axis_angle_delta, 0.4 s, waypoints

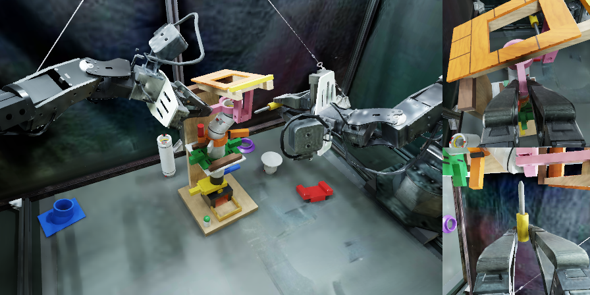R 186 -134 288, 90 35 -26, 27 3 96, 11. L 219 12 299, 0 -88 -48, -100 -1 1, 8. Camera -225 189 633, 67 -32 -67, -42 -91 1

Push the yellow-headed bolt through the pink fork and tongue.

right position: -0.3 0.7 0.7; rotation: 0.78 -0.38 0.51 0.9; gripper: 0.0
left position: 0.0 0.0 0.0; rotation: -0.70 -0.47 0.54 0.1; gripper: 0.0
